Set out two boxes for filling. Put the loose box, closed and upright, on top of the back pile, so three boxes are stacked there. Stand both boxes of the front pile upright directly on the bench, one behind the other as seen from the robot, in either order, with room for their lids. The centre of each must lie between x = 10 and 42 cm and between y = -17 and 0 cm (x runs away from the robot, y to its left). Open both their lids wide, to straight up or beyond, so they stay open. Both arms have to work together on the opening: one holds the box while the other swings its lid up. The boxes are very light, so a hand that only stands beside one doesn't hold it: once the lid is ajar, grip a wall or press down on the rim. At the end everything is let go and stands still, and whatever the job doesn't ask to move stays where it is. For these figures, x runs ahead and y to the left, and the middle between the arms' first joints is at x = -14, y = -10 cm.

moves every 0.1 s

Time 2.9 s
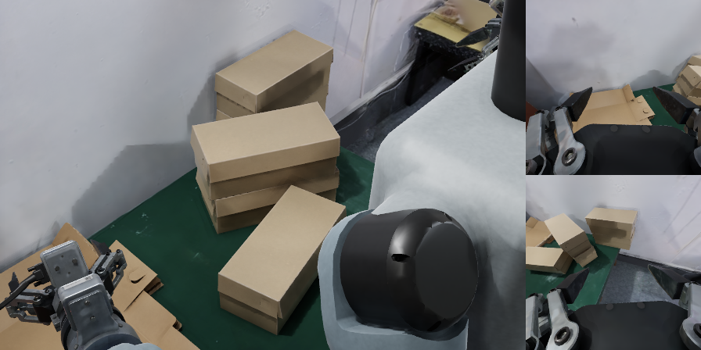C541 R586662515424559527534501594102e686629415 L430662396450527582585497552101e536671282

R496504495503496500500 L506503501499503501500
R492508490505493500500 L511507501498506502500
R487514482507489500490e502489494 L517513501496509503493e500476478
R484517477510486500490e502490494 L522517500495511505493e499472475
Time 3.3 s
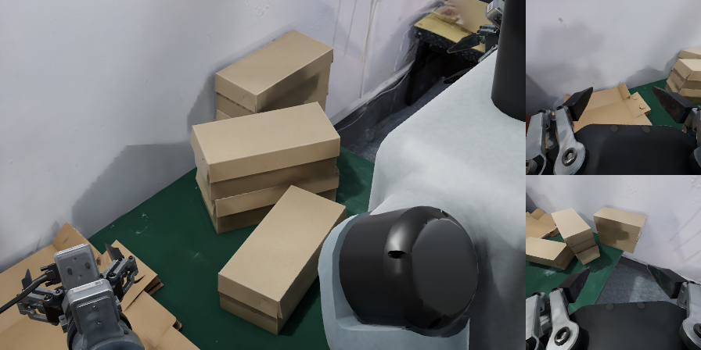C541 R582666511421556524523491597097e686628414 L436665397458527586590503543098e536666278

R484521474510485499486 L525520500495512504491
R482520474509485500491 L525520500495511504494
R482519474510484500489 L525519502495512504492
R482518475510484500493 L526518502495512504494
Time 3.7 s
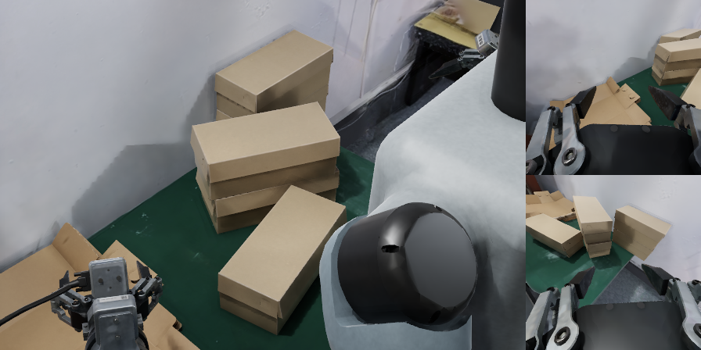C541 R576674501417554514501475597083e686628414 L446672398471531591596512526088e536659272

R481517475510485500489 L524518501495512504492
R481517475510485500492 L525518502495512504495
R481517475510484501488 L524518502495512504492
R481517476510484501492 L526518502496513504494
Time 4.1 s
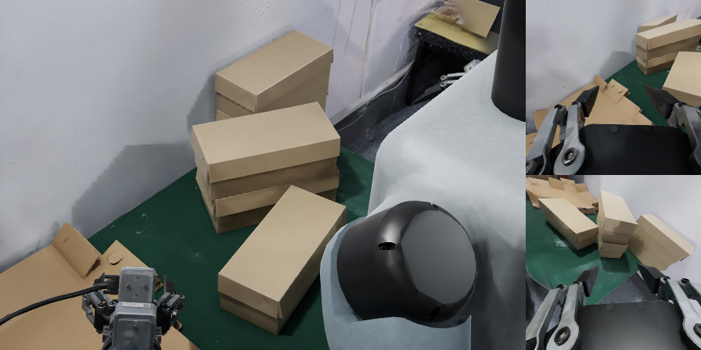C541 R569681491415552503479460589070e686629416 L456678400485535592598520508080e533654269

R481518477510485500489 L525518501496512504492
R482518477510485500492 L525519501495512504495
R481516475510484500489 L526518502495512504492
R481516475511484500492 L526517502495512504494
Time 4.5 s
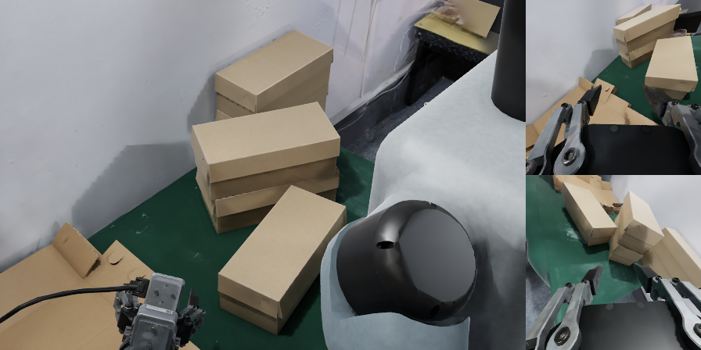C541 R563689482416553493461447575057e685632421 L466685401499541591596526489071e529650266

R480516475511484501489 L527518502495513505492
R480516475510484501492 L528519502496514505494
R479518476510485500489 L529521502495514505491
R477518476510485500492 L529523502495514505494
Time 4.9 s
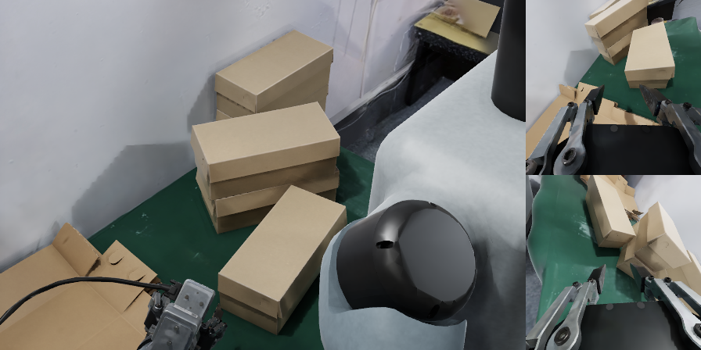C541 R556697473418555484446437556045e684635427 L478693402513548587589532469061e522648265

R484510483505490501495 L519512502497509502500
R483510486504491501492 L516514502497507502494
R479518486507490500493 L518521503497509504494
R478518486507490501500 L519521504498509503500
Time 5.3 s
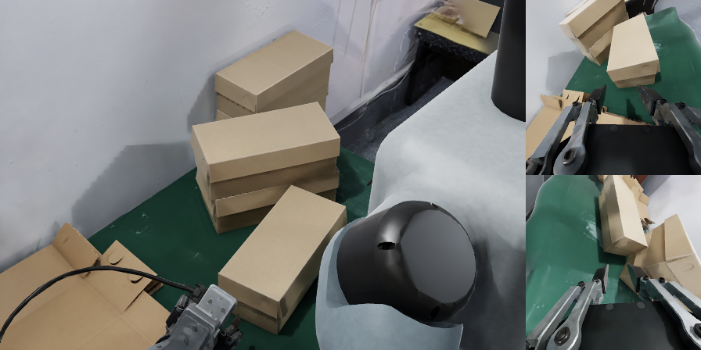C541 R549703467421557478440432541036e681640434 L485700403521552582583534457055e517647265

R476517491503494501500 L513521504498505501500
R476517497501497500500 L507521504
R479515499 L505520503500501500500
R483512499501498500500 L504516503500502500500
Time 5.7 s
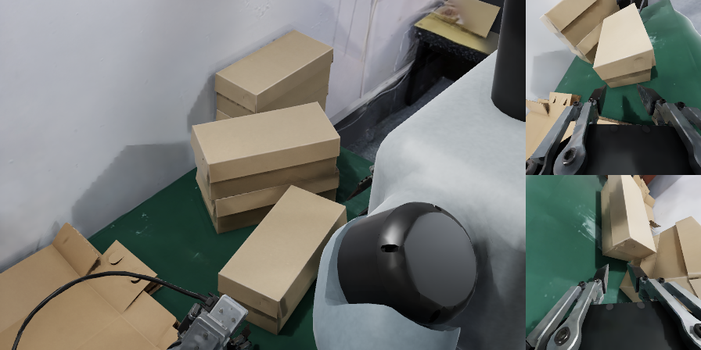C541 R540710465422557475438431537035e677645443 L488708404524554581581535453054e513648267

R487510499e494502518 L503513502
R489508500e495500516 L501510502
R492507500 L501509501
R493506501 L500507502
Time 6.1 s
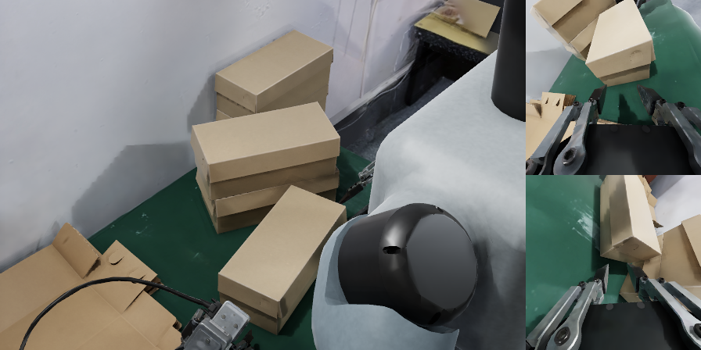C541 R536713465422557475438430536035e675647448 L489712405525554580581534452054e512649267

R494505502 L500505501
R495504501 L500504501
R496503501 L500504501
R496503501 L500504501
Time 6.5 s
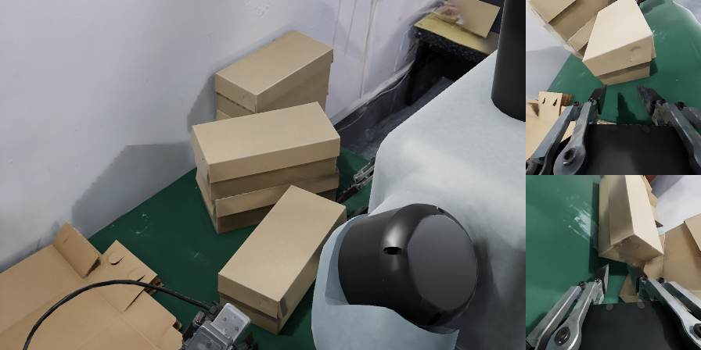C541 R534714465422557475438430536035e674648449 L489713405525554580581534452054e512650268

R496503502 L500504501
R496503501 L500504501
R498502501 L499502501
Re500497504
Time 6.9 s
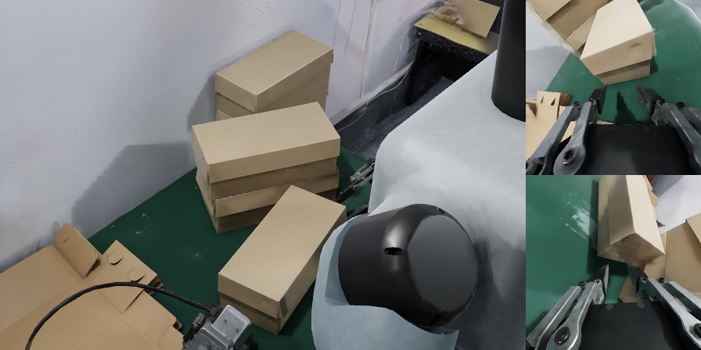C541 R533715465422557475438430536035e673649450 L489714405525554580581534452054e512651268

Re501496504
hold
hold
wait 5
Le511510503
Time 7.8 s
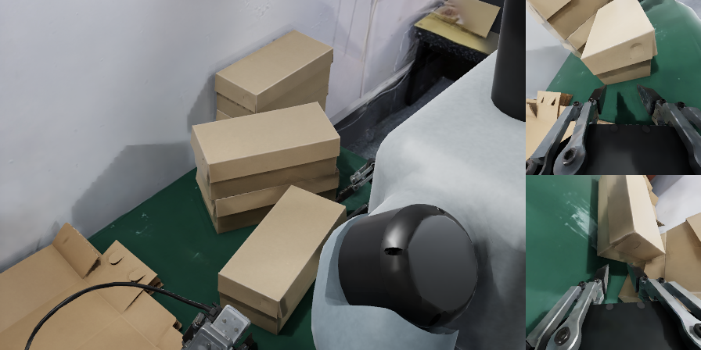C541 R533715465422557475438430536035e673648451 L489714405525554581581534452054e513652269

Le522519507
Le526523510
Le527524512
hold
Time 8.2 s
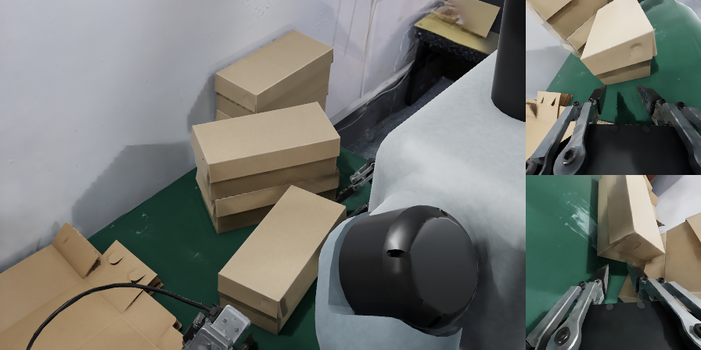C541 R533715465422557475438430536035e673648451 L489714406525554581581535452054e520658271

hold
L501501499
L502501499
hold
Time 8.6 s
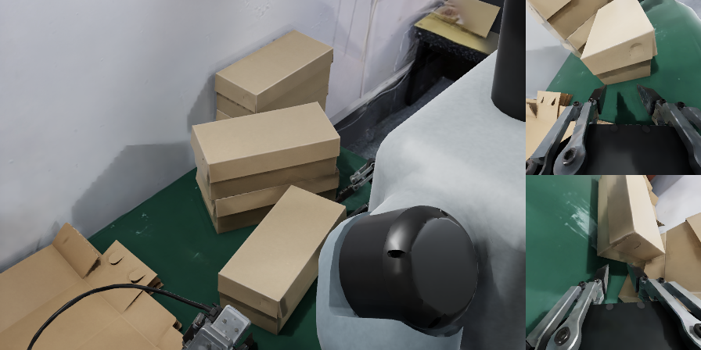C541 R533715465422557475438430536035e673648451 L489714405525554581581534452054e522660272

hold
hold
hold
hold
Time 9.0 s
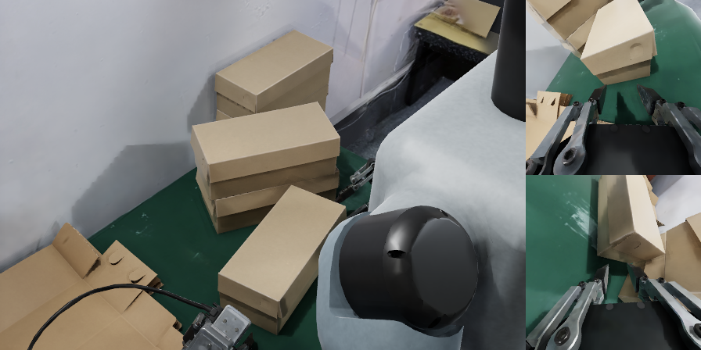C541 R533715465422557475438430536035e673649451 L489714405525554581581534452054e523661273

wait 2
R495504501 L504505505501500500500
R488508500500499500500 L509509512503500498500
R484507495 L514509517503500497500
R484505490 L513508517502500498500
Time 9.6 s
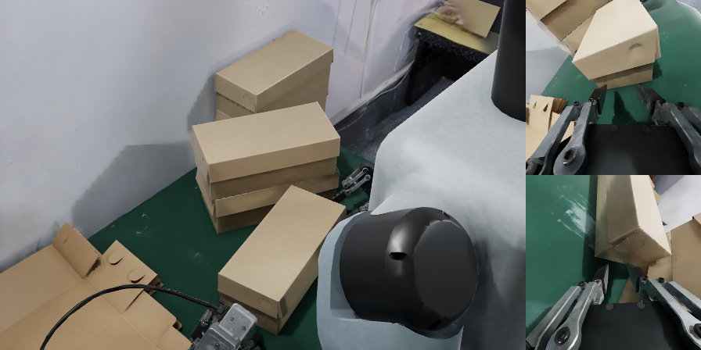C541 R529718464422558475437431535035e670652453 L493717410525551582581535453054e524664275

R487502487 L511504515
R489499486 L508503511
R493498489 L505501507
R495496488499498502500 L507499504
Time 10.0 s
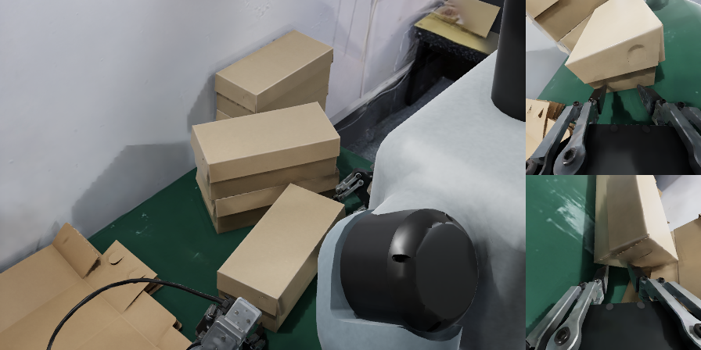C541 R526719464422558477437431535035e669655452 L493718413525551582581535454054e524666277

R497496487499497502500 L506499502
R498496488498497502500 L506499500
R499489485498497501500 L506492496
R500482482498497501500 L506485492
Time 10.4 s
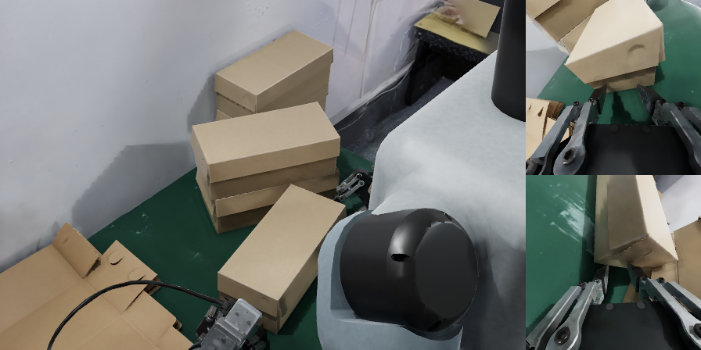C541 R527718462422558476437431535035e669654452 L494717412525551582582534454054e524665276

R499466482 L505469492
R500457483500499502500 L505458492
R499447486 L502449496501502500500
R499442487500500501500 L501445498501503501500
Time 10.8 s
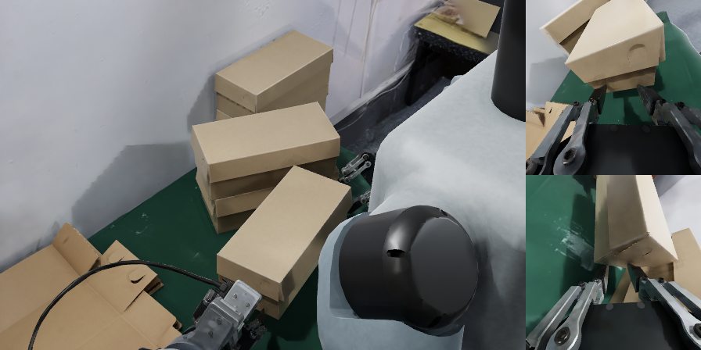C541 R528702459422558476438431537035e673647452 L494701409526551582582533453054e523660272

R497439490 L499442500502503501500
R497440490501500502500 L499443500501503501500
R498440491 L499443501501503501500
R498439491501500502500 L499442501501503501500
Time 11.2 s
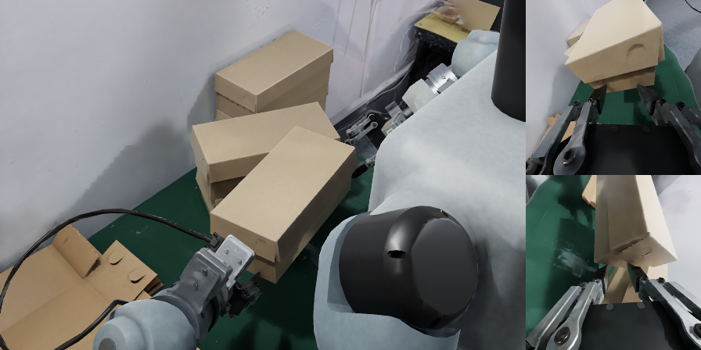C541 R528679457422558478438432539035e674643453 L493678408529550581581533451054e514657272

R498447504501501501500 L498450514501503501500
R499454517 L498457527501503502500
R499472527502500502500 L501475534502504501500
R500489531 L502490536502504501500
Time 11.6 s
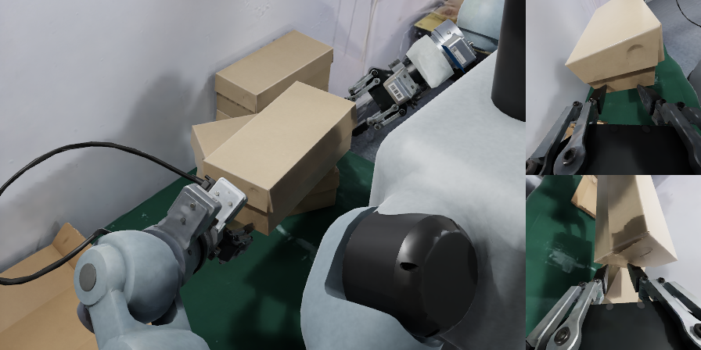C541 R527665466420557480440430540035e672642458 L490665419530550581578535449054e495655277

R501498530500501501500 L502499535500503499500
R501498531 L502500535
R501498531 L501501536500503500500
R501499531500501500500 L501500536500503500500
